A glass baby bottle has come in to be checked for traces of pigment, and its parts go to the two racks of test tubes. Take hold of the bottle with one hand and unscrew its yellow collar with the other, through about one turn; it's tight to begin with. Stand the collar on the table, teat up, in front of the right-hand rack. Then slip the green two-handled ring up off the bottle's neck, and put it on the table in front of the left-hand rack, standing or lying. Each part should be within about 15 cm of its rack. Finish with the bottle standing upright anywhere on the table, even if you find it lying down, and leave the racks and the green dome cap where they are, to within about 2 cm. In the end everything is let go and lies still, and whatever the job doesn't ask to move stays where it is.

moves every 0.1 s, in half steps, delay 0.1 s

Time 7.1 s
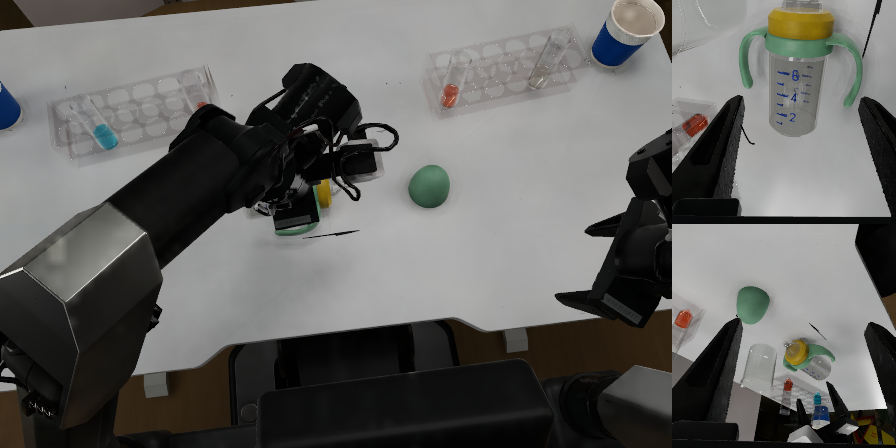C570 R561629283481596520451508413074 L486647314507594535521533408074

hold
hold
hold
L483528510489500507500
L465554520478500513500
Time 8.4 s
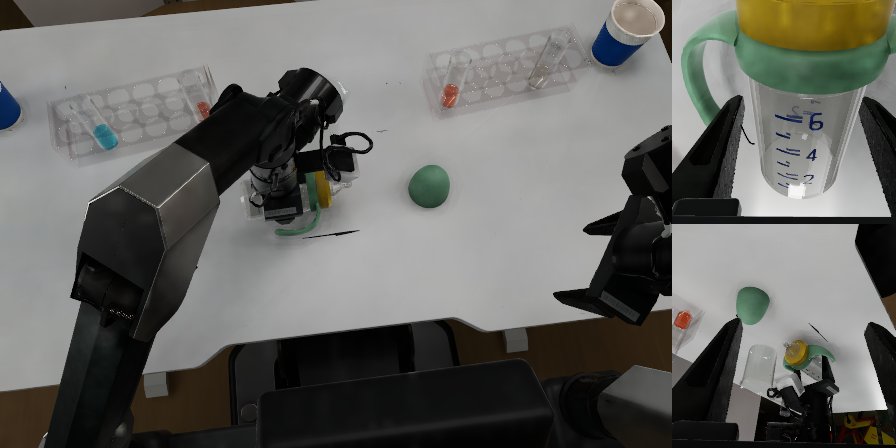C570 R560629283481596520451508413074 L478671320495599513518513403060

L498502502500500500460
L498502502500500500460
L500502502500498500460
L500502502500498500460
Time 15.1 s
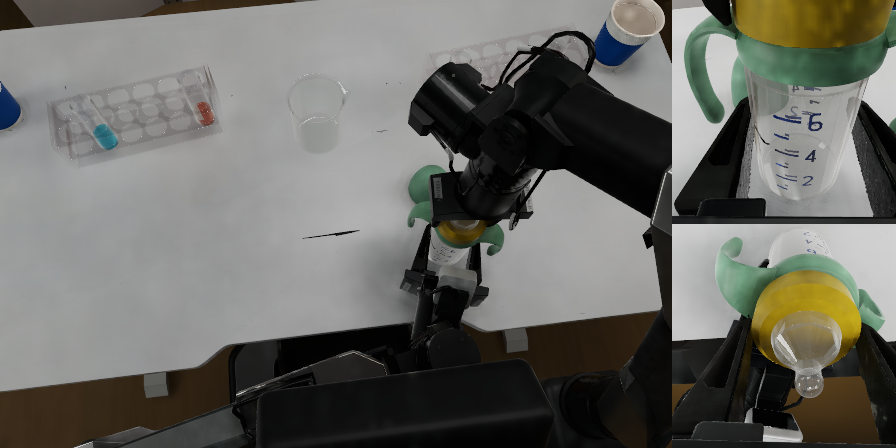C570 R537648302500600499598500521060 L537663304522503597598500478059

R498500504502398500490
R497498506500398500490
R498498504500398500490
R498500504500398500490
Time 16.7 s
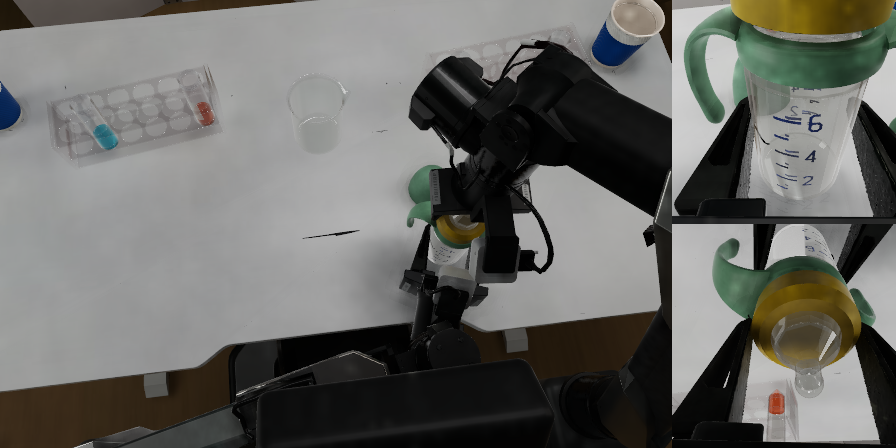C570 R537647303499600501401499488060 L537663304522503598598500478059

R500492500498442500490
R500486500500488500490
R500482498
R500480498
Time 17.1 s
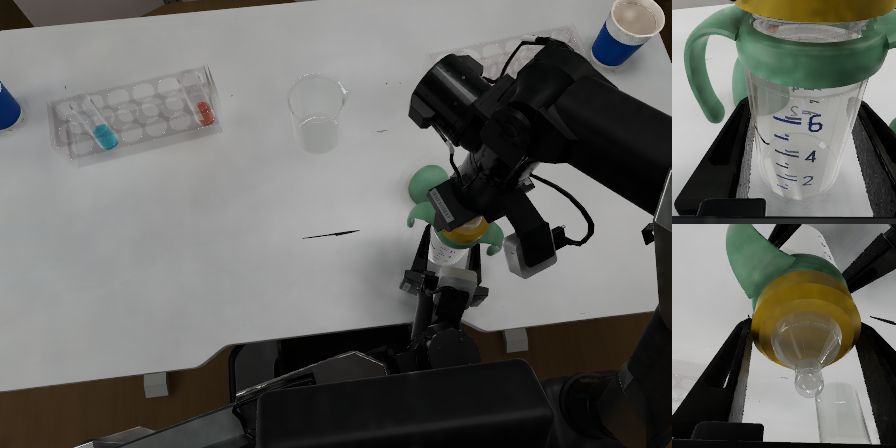C570 R537646302500600500411500454060 L537663304522503597598500478059

R498486500
R498492502
R498496502
hold
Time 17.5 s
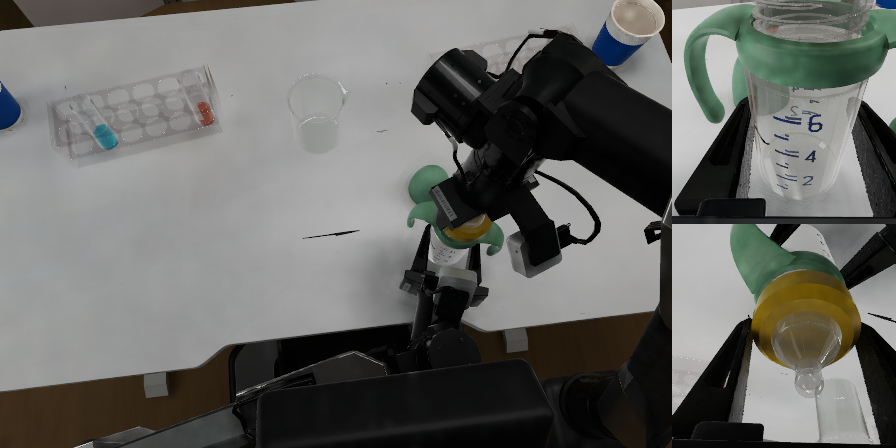C570 R537644302500600500411500454060 L537663304522503597598500478059

hold
hold
hold
hold
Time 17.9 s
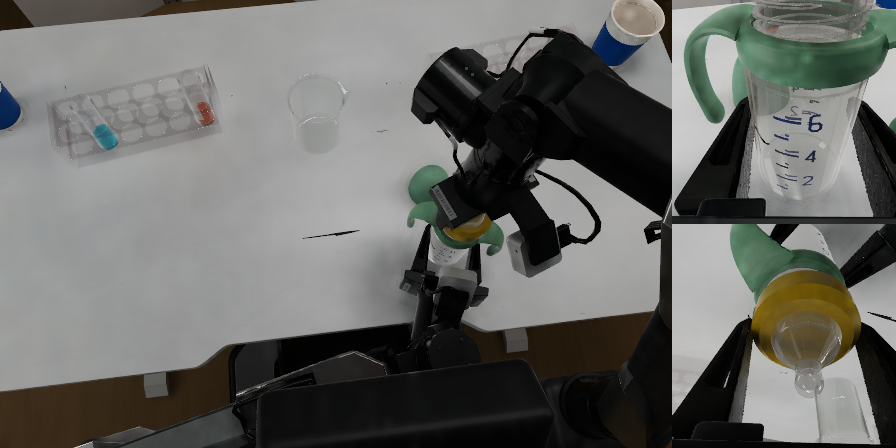C570 R537644303499600501411500454060 L537663304522503597598500478059

hold
hold
R500494500
R500488500
R527490526500516500490
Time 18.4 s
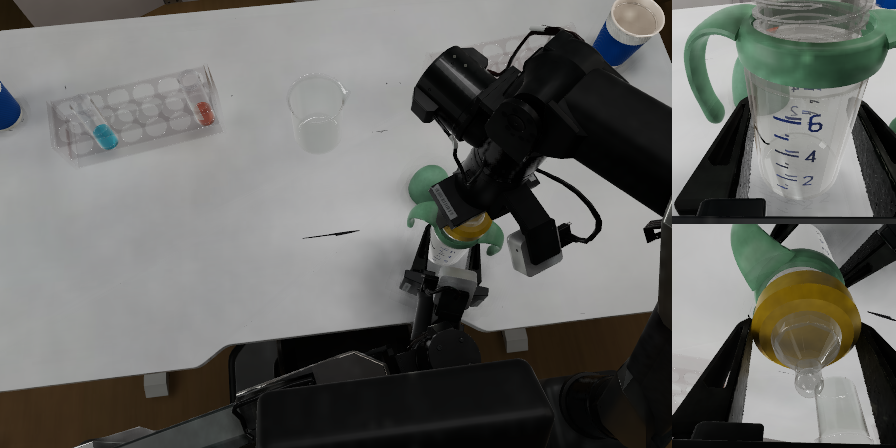C570 R537643302500600500411500454060 L537663304522503597598500478059

R554496551500534500490
R575512576500546500490
R578522587500548500490
R574546596500548500490 L500500500500500500514
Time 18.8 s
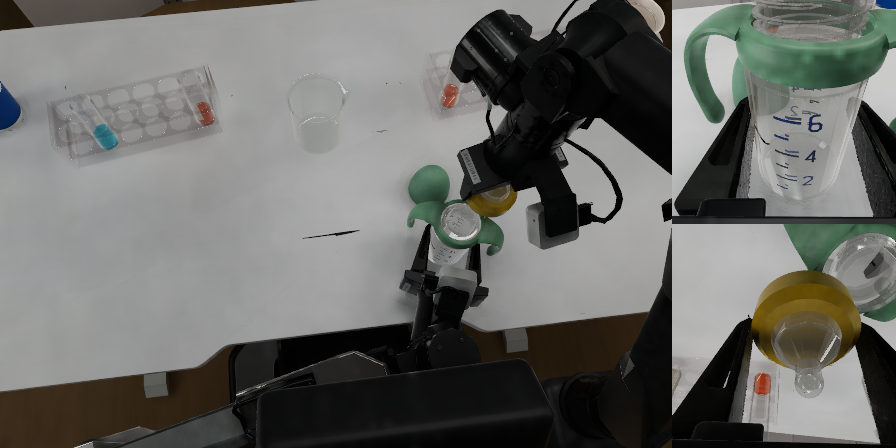C570 R548644314500600500402500479060 L537663304522503597598500478059

R570564602500546500490 L500500500500500500514
R570576600498546498490 L500488500500504500511
R570580600498546498490 L500476500500506498500
R564578597500542500490 L498462498500508498500
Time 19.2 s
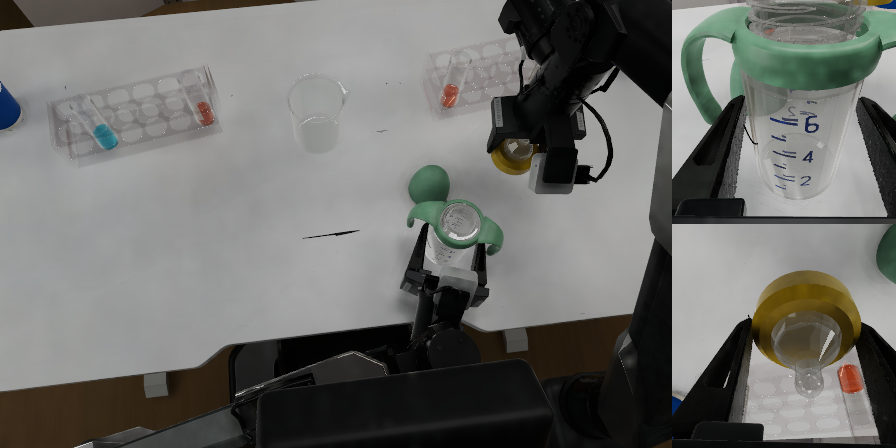C570 R559655331500600500400500506060 L537663303524503597597500476071

R561578592500540500490 L498458500500510500500
R541574560500526500490 L496464501500508500500
R522572533500512500490 L496468501500506500500
R509550507 L498484500
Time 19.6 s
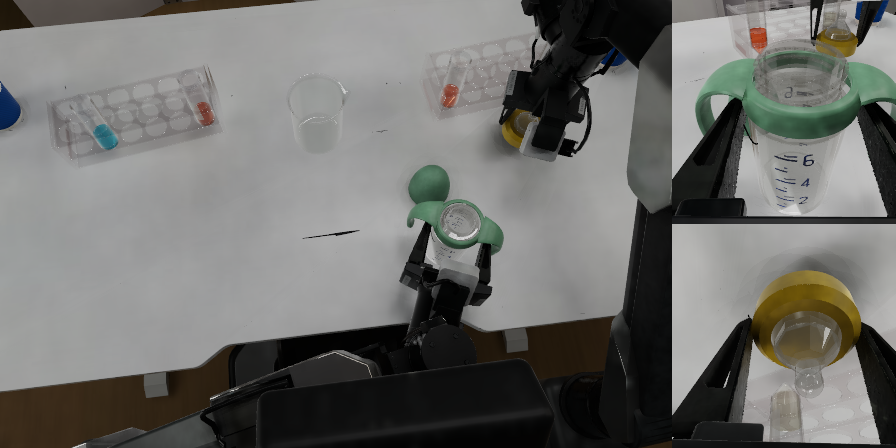C570 R569671347499600501404499528060 L537655303530503595595499470071

R504532499 L498492500
R504514499500502500523
R504504499500502500523
R504500501500502500518
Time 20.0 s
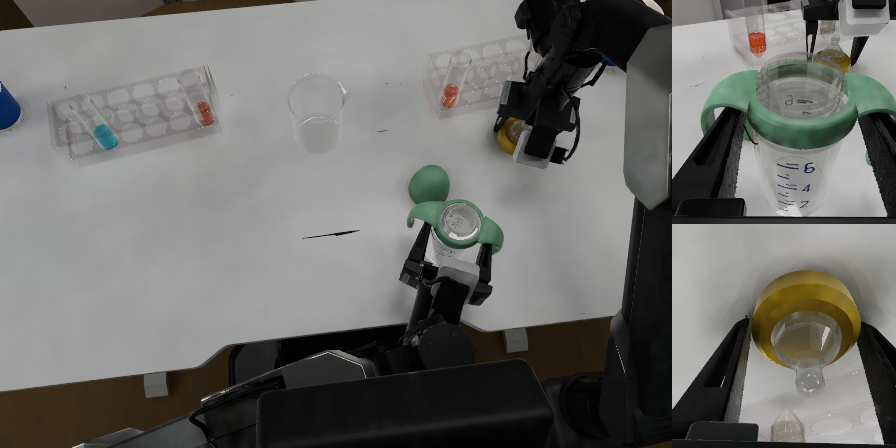C570 R569675347500600500404500528079 L537654303531503595595499469071

R502500500
hold
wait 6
R502468498 L499494504
R502436498 L499486506500496500500
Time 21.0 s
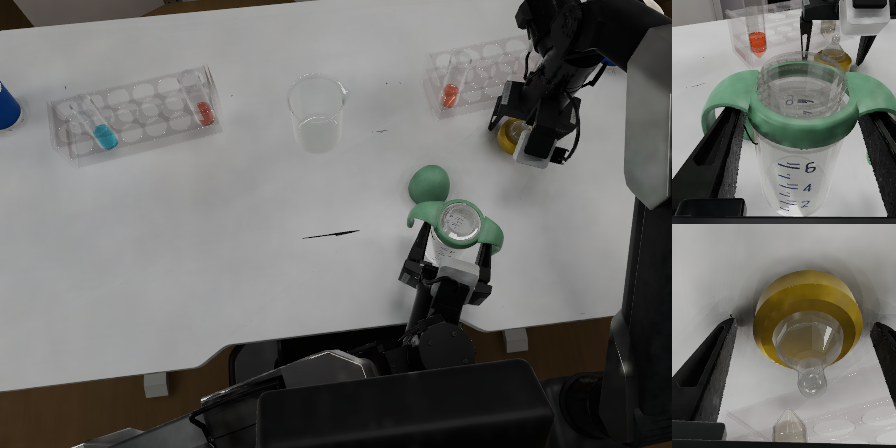C570 R569674346500600499404500529081 L537654303531503595595500469071

R503410490508500501500 L497488506500496498460
R505402478514500502500 L500492502500498498460
R508400453520500505500 L500498500500500498460
R512404435524500505500 L500498500500500498460
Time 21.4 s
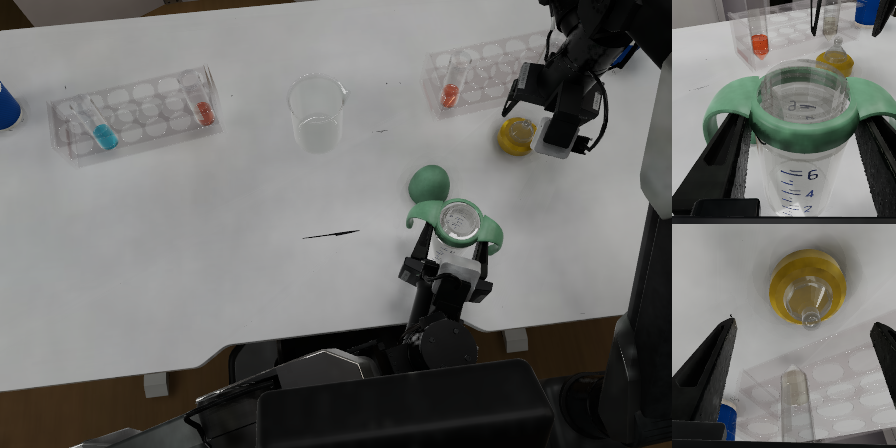C570 R570657343498600506404497529081 L537653304530504595595500470063

R512422437520500503500 L500492500500500498460
R508442453516500502500 L502484500
R503474476508500501500 L500474500
R501492490 L500468500
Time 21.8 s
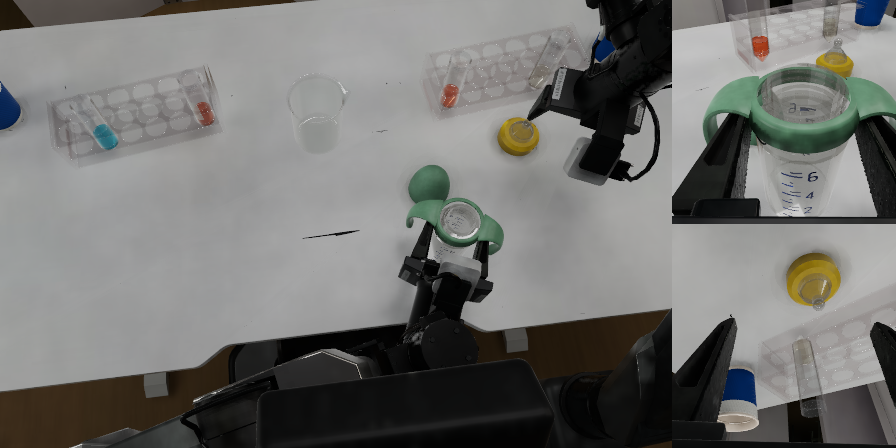C570 R572645333497599517405492529081 L537652303530504595595501470063

L502460502
L502458502
L500462502
L500466500
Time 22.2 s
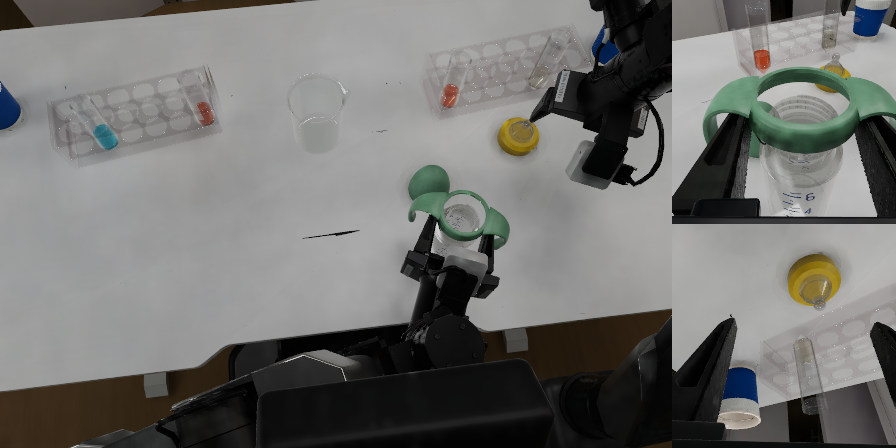C570 R572645333497599517405492529081 L537645304530504595595500470063

L500482500
L502490500
hold
hold
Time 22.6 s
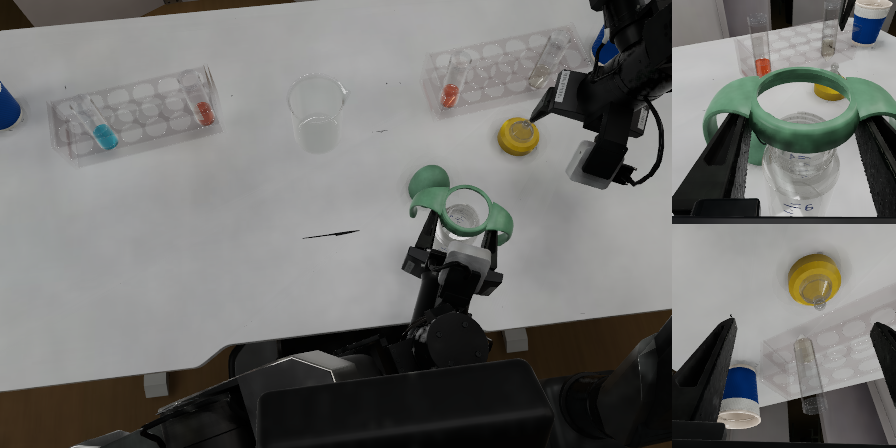C570 R572645333497599517405492529081 L537643304530504595595500470063

hold
hold
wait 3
L490488470
L479478441
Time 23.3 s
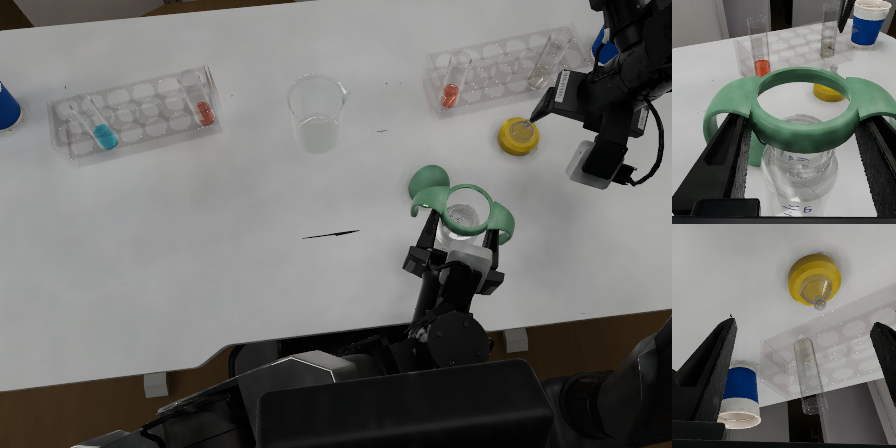C570 R572645333497599517405492529081 L536642303529504596596500471063

L458474438497498506490
L440480452493496507490
L406500496486492514490
L386516526481488520490
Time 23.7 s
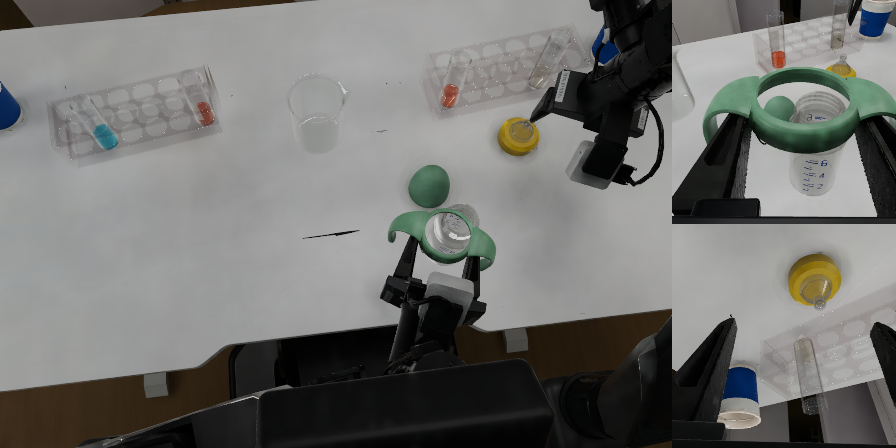C570 R572645333497599517405492529081 L525639294526510596596504473063

L369526548477482521490
L367528549473482521490
L365526549469480518490
L365524549468478514490
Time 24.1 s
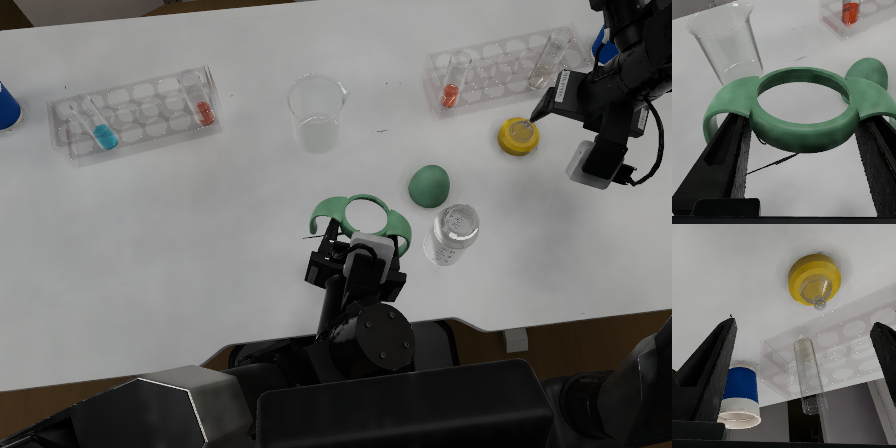C570 R572645333497599517405492529081 L500645303513531594597514482063

L367524549467478508490
L365526549465476506490
L363526549461474503490
L365524549462472499490
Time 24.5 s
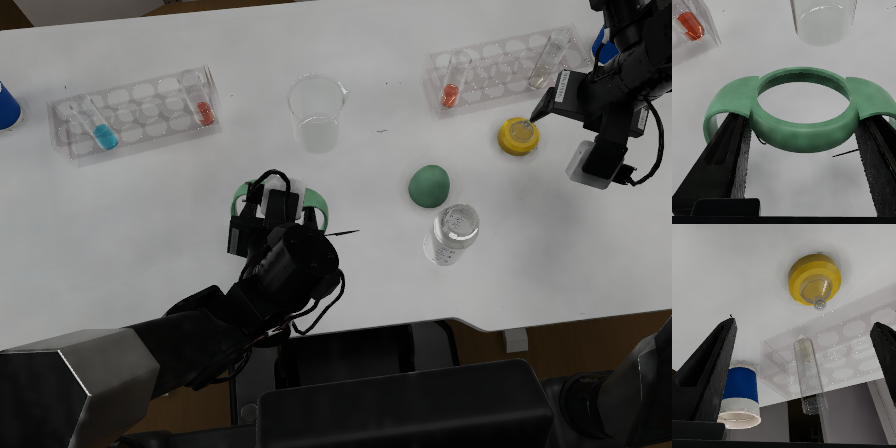C570 R572645333497599517405492529081 L474652312498556583598517491062

L366520551463470493490
L366522551461468491490
L366524551461466489490
L366530551461466487490
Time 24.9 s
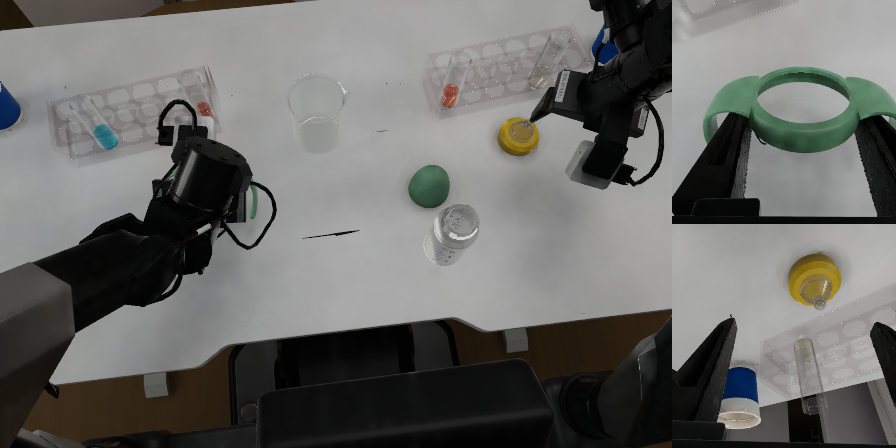C570 R572645333497599517405492529081 L449656321488576563599510507062

L385540546465470487490
L404544542473474489490
L444556531485484494490
L473562523492494497490
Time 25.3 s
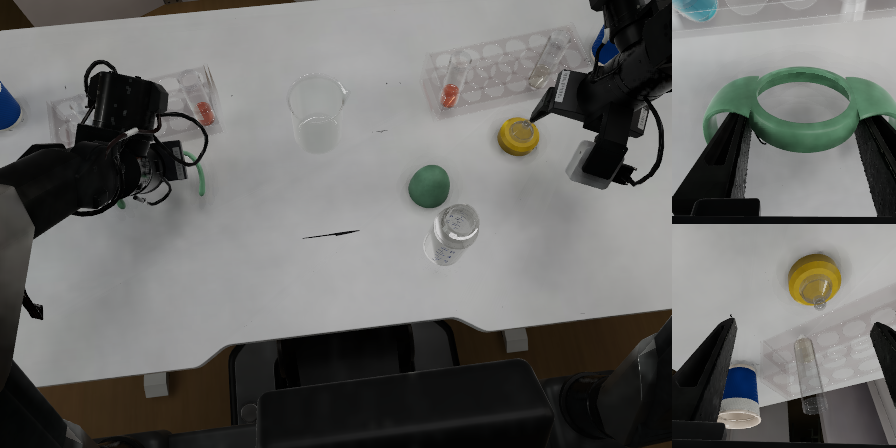C570 R572645333497599517405492529081 L431664330485587546597505523062

L493550509
L496538501
L498520500498500502514
L498508498500500502511
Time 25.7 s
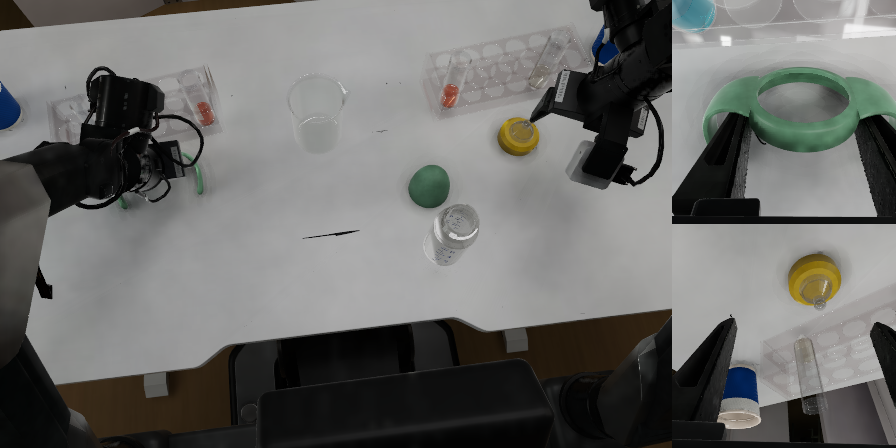C570 R572645333497599517405492529081 L430670332486588545597504523063

L500510498498500500508
L500506498
L500504498
L500504498
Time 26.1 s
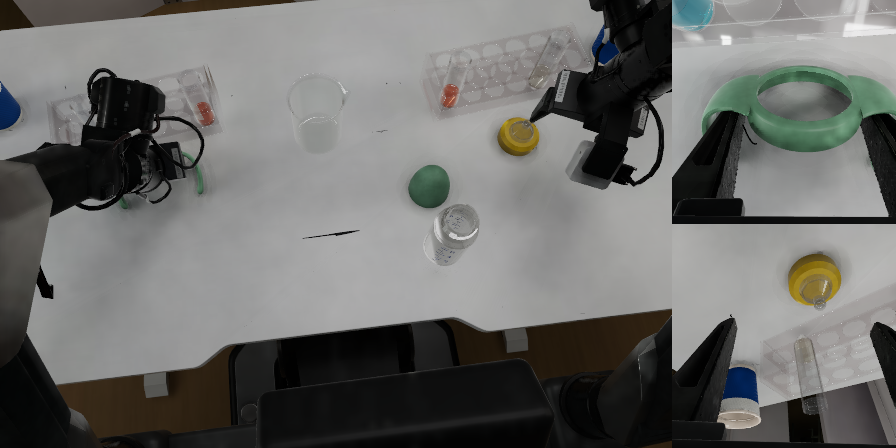C570 R572645333497599517405492529081 L430671331486588545597504523072

L500504498
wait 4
L504474484
L510444471502500500500
L515410462514500502500
L519392458522502505500
L517406458522502505500
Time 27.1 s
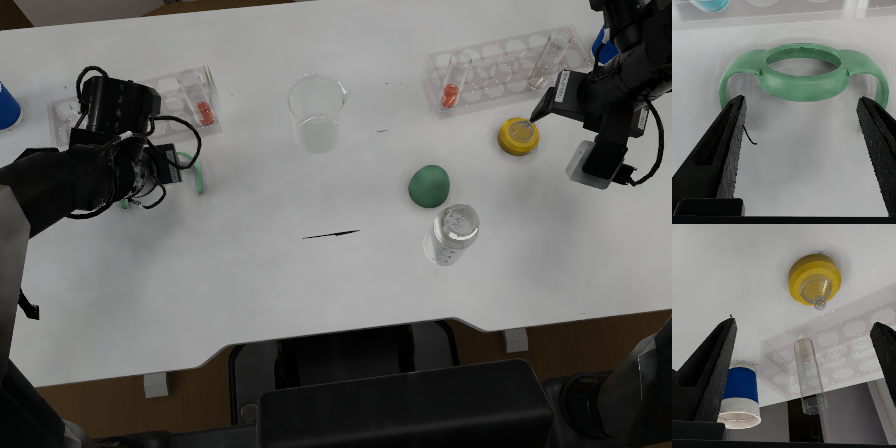C570 R572645333497599517405492529081 L432658324484585549597505523072

L514424466520502503500
L509460479512502502500
L503486490
hold
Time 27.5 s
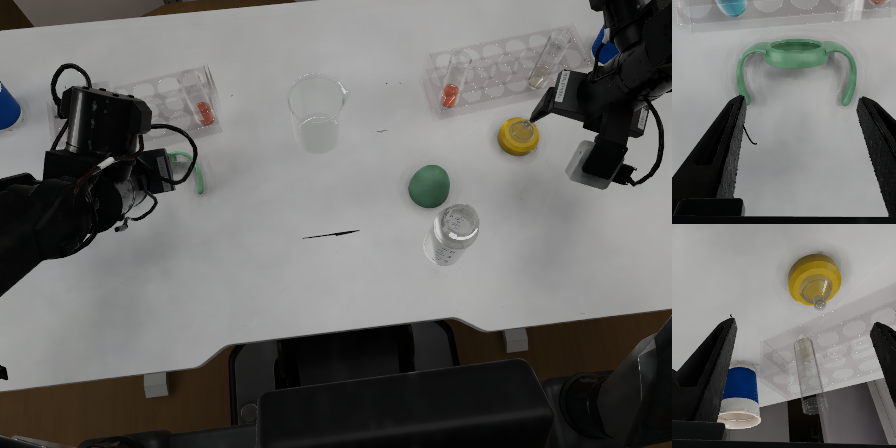C570 R572645333497599517405492529081 L434648320483580557597504522072

hold
hold
hold
hold
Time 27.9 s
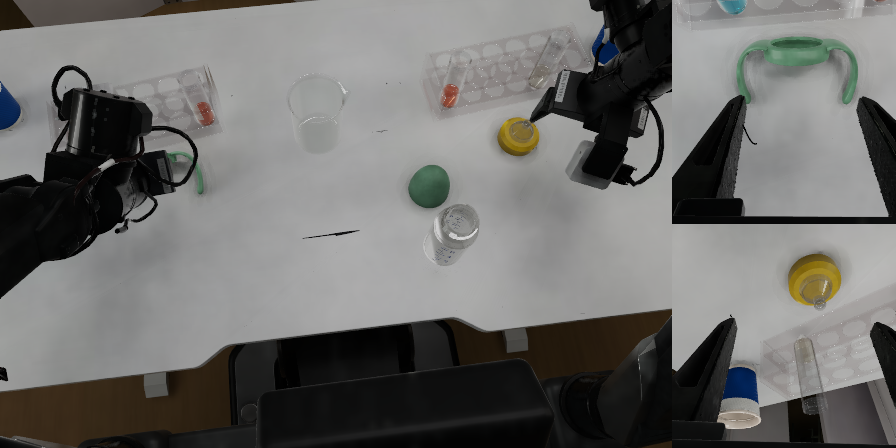C570 R572645333497599517405492529081 L434648320483580557597505522072

hold
hold
hold
hold
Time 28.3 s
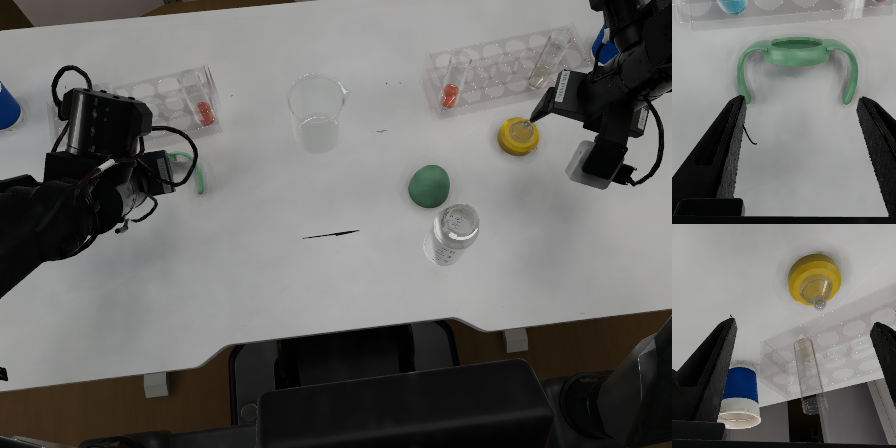C570 R572645333497599517405492529081 L434648320483580557597505522072

hold
hold
hold
hold
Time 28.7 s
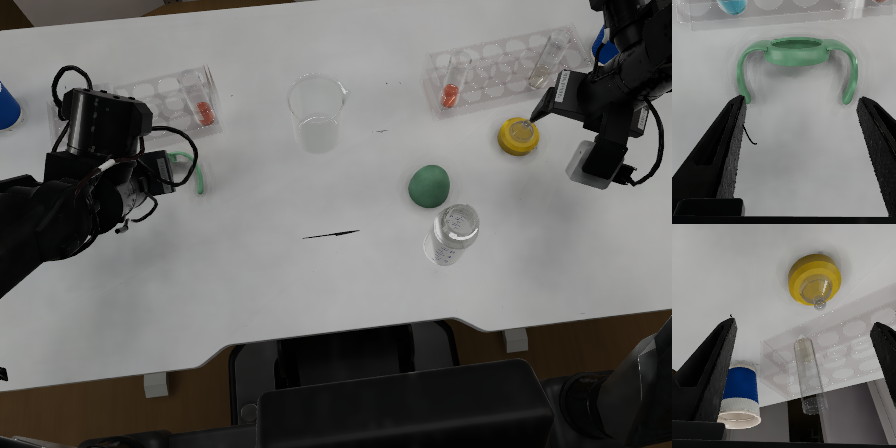C570 R572645333497599517405492529081 L434648320483580557597505522072

done
